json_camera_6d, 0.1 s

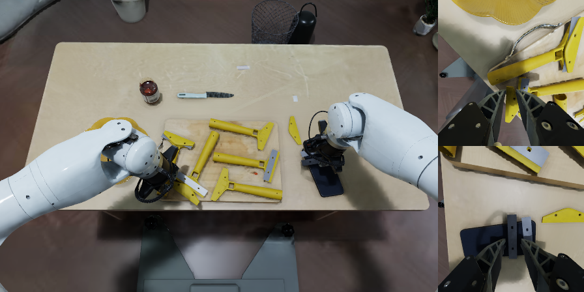R 299 33 866, -1 37 93, -17 -91 37, 27. L -129 100 802, 19 39 90, 52 -82 24, 17. Camera 851, 2 -38 -93
{"right": {"position": [0.299, 0.033, 0.866], "rotation": [-0.985, 0.156, -0.071, -0.171, -0.915, 0.366], "gripper": 0.027}, "left": {"position": [-0.129, 0.100, 0.802], "rotation": [-0.830, -0.425, 0.359, 0.523, -0.818, 0.240], "gripper": 0.017}}

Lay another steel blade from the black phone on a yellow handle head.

{"right": {"position": [0.299, 0.033, 0.869], "rotation": [-0.985, 0.157, -0.071, -0.172, -0.914, 0.366], "gripper": 0.027}, "left": {"position": [-0.127, 0.096, 0.804], "rotation": [-0.830, -0.428, 0.359, 0.524, -0.818, 0.238], "gripper": 0.013}}
